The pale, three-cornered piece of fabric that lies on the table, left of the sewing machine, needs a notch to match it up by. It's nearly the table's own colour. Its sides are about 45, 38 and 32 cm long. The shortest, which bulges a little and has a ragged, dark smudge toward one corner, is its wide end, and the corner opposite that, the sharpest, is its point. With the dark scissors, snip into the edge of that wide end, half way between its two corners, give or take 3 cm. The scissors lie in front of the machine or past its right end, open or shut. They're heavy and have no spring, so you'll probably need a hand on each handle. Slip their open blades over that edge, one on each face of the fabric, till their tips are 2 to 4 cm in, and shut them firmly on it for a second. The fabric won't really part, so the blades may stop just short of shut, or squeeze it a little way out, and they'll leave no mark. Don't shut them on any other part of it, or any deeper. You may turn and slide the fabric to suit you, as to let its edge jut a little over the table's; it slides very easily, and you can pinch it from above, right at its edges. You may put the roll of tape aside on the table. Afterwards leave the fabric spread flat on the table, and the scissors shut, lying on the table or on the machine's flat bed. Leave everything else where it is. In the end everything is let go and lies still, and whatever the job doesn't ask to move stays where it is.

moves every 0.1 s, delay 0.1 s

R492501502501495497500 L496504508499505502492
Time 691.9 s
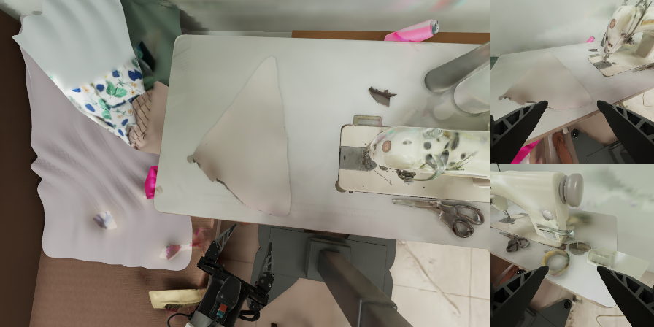C582 R692618204475558578595501530083e655597100 L493619220539558572588499453082e510594110

R484502505502489493500 L493508516499511503492
R473504508502482489493 L488512527498517504482
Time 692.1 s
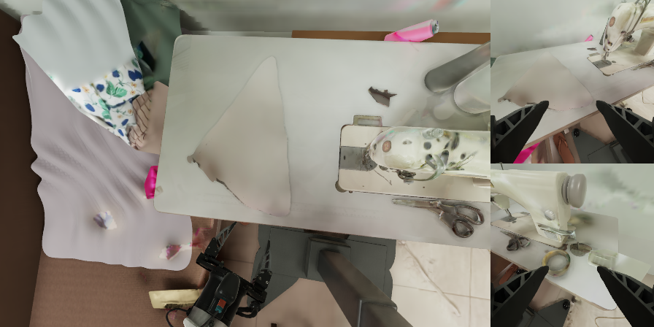C582 R691619205473557577594497535083e655597100 L493619223541559569586500448077e507594112

R467506509502478487493e522485492 L484517533497521505486e437478540
R464506510503476486492e526482492 L482518535497522506479e437469547
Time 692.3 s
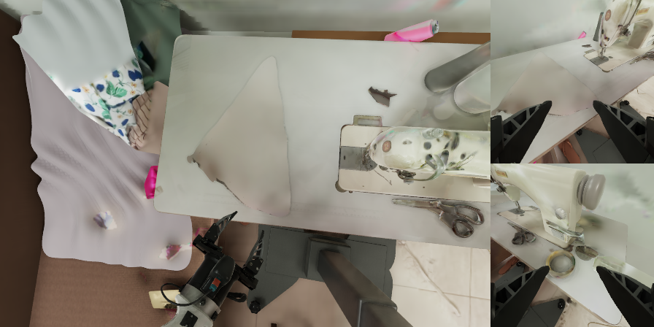C582 R683619208467559574585486550077e659594099 L490622231551562560574504433062e493590122

R463507508502476486500 L481521533495522507486
R464507509502476486494 L482518529495522507483
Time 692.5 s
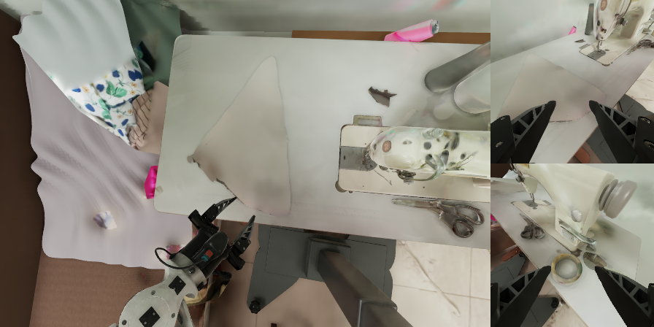C582 R676621210461562568573477564074e664592099 L487626238557566549562505421049e483584133

R464506510503476486495 L482514526496521508490
R464505510504476486494 L482512519497520509490e473459552
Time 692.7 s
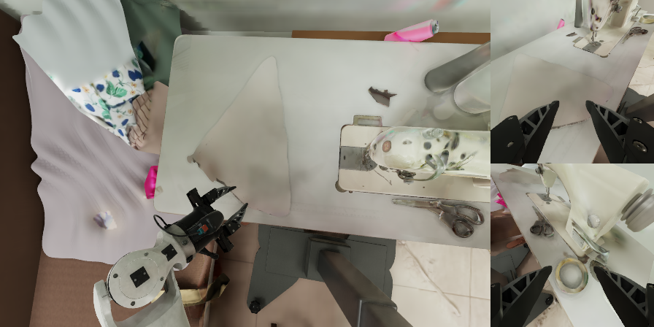C582 R670622212456565562559468575070e668590100 L484629244560571538548507412040e476577145

R464504510504476486500e530488513 L482508515497520509494e480459549
R464504510504476486494e532486516 L481508509496520511494
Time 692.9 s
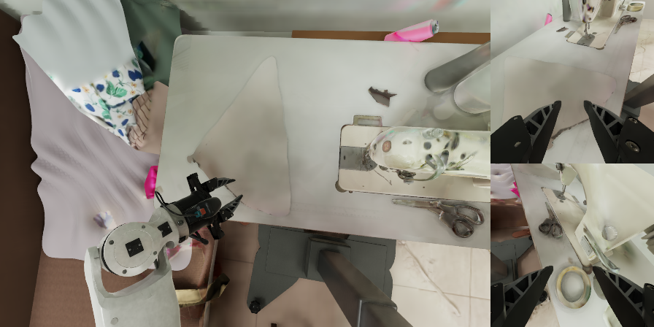C582 R663623214453568557542461582067e674588103 L481631247560575528533509406035e472571156

R464505509504476485500 L483506508497520511500
R465504509505476485494 L486502508498520511500
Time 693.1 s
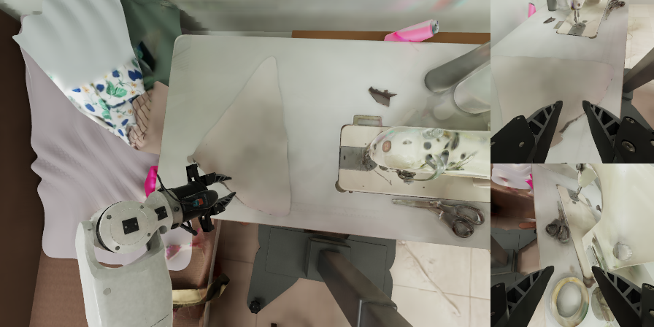C582 R656625216452572550523455587063e680586106 L478632248557581516517508402032e472568165

R465502509506476486500 L488501507498520511500e501479535
R465502509506477486495 L485500504498520512500
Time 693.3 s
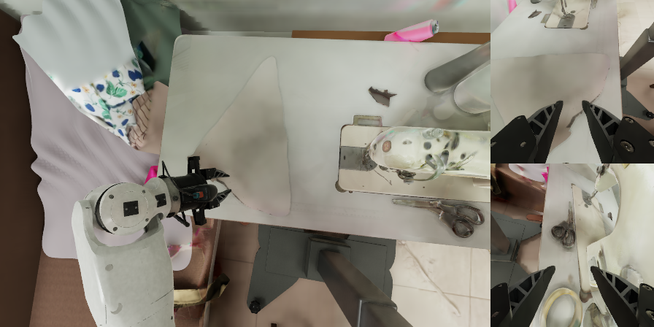C582 R651625218452575546508452587061e684585110 L477633249554584510505508400032e473567170

R465502509506477485500 L482500503498521513500
R465502508506476485500 L484501502498521512500
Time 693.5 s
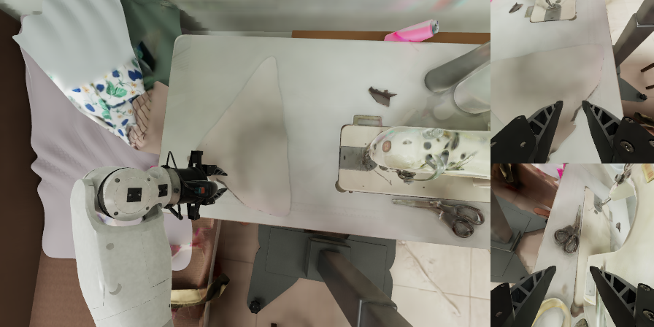C582 R643626220454579540484448584057e691583119 L473633250545589499485506401032e474560178

R466502508506476486500 L486502502497520512500
R467501509507477486495 L493512501498515509500
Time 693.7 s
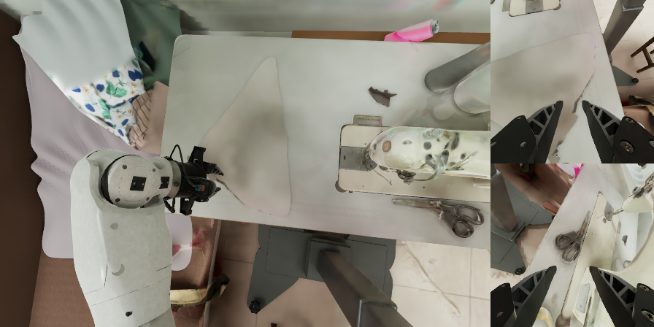C582 R636627222456582535465448578057e695581127 L471634251537593491470503405032e475557183

R467501509507477485495 L499522500499510507500
R465502509507476485495 L503524496499505503500
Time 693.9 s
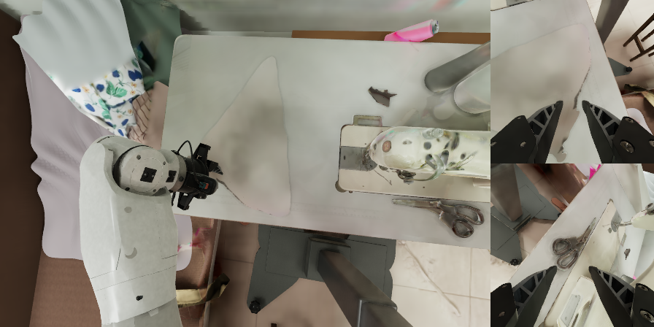C582 R632628223459585533451449571054e696581134 L470636251532594489464502407032e476556185

R464503511507476486500 L507519496
R469514512505484490500 L503510497
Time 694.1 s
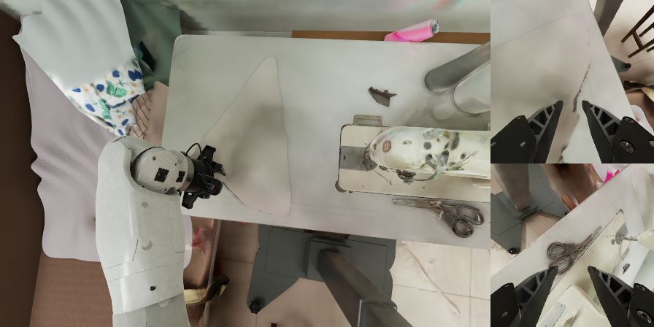C582 R623629226464589529431454555051e693586145 L471642251531594488461501408032e477558186

R475523513503491494500e487512527 L501504499
R484525508500496498500e494504516 Le500493503
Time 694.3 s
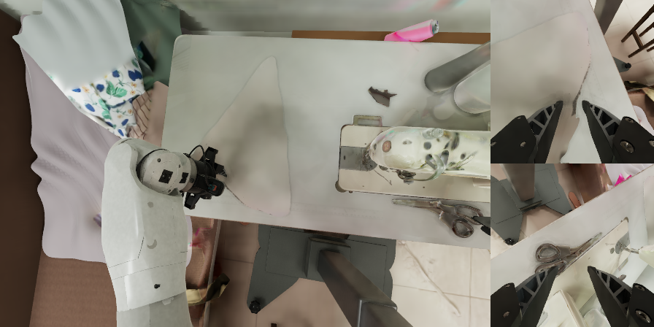C582 R619632228466589529426455550051e691589150 L472642250531594488461501408032e477558186

R492519507 Le499492503
R497510503 L498500499
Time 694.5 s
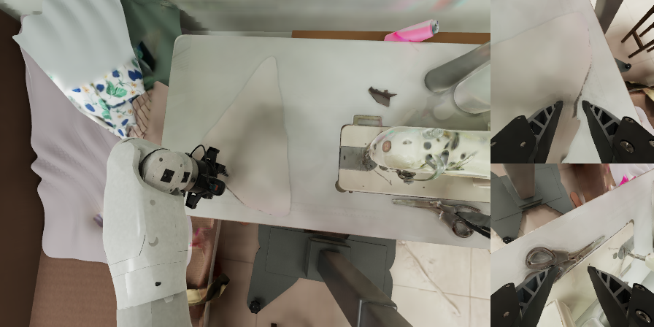C582 R616637230466590529425456549051e690590153 L472643250531594487461500408032e477557186

R499504501
L500498501
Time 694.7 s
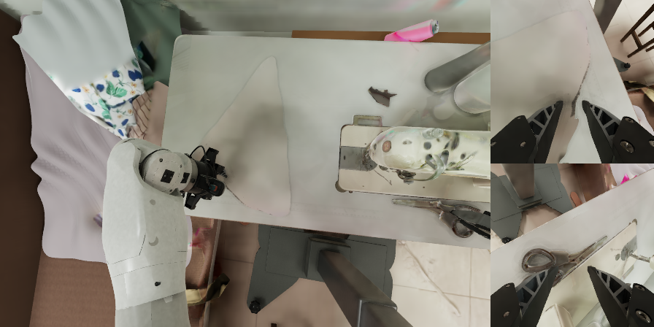C582 R616638230466590528425456549051e689590153 L472643250530594487461500408032e477557186

hold
hold
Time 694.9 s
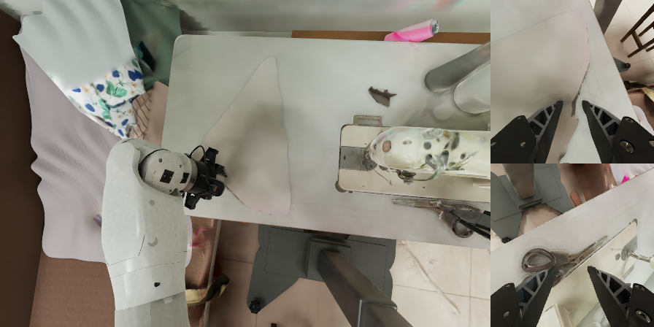C582 R616638230466590528425456549051e689590153 L471643250530594487461500408032e477557186

hold
hold
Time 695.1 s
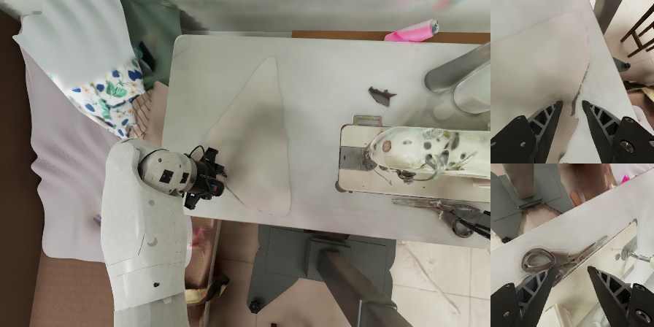C582 R616638230466590528425456549051e689590153 L472643250530594487461500408032e477556186

hold
L500501500
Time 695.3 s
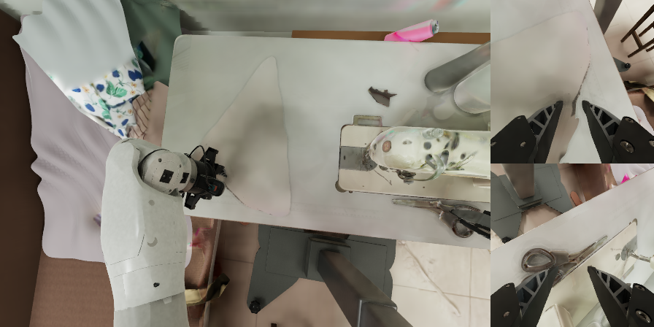C582 R616638230466590529425456549051e689590153 L472643250530594487461500408032e477556186

L499502498
L499503497
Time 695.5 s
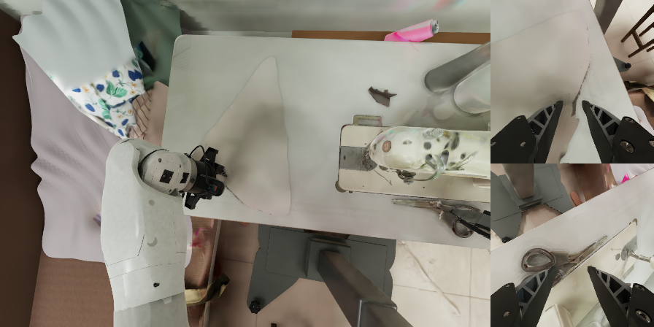C582 R616638230466590529425456549051e689590153 L472643250531594488461501408032e477556186

L498504496
L499504497
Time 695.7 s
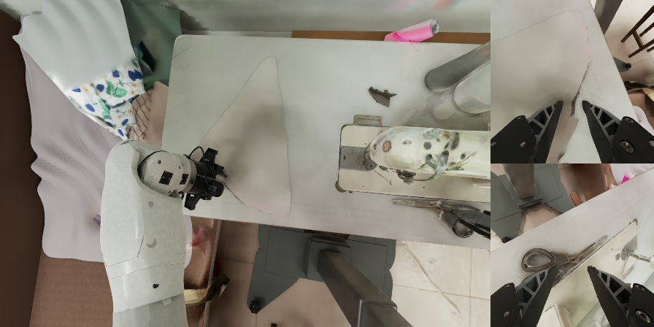C582 R616638230466590529425456549051e689590153 L471643250531594488461501408032e477556186

L498504497
L499504497
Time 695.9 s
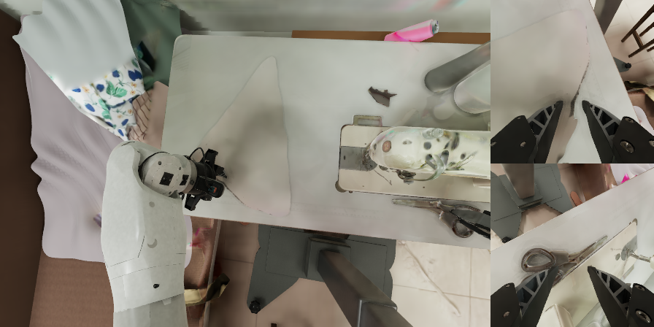C582 R616638230466590529425456549051e689590153 L471644249531594488461501408032e477557186

L499504498
L499505499e501495503
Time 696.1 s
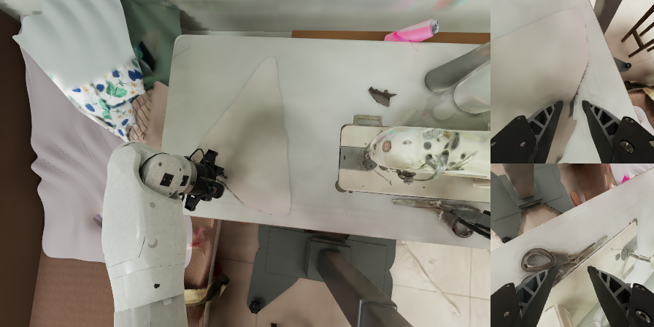C582 R616638230466590529425456549051e689590153 L471644249531594488461501408032e477556186

L499504499e501495504
L499502500
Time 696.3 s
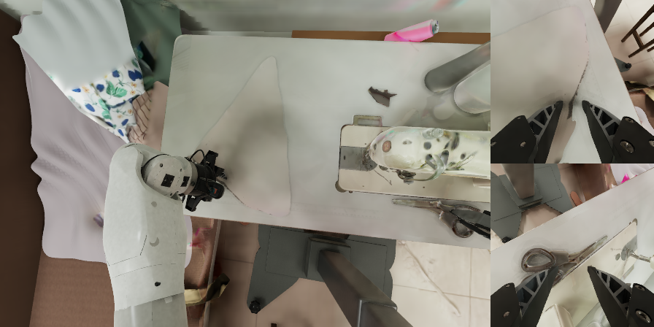C582 R616638230466590529425456549051e689590153 L471645249531594488461500408032e477556186

L500503500
L500503500
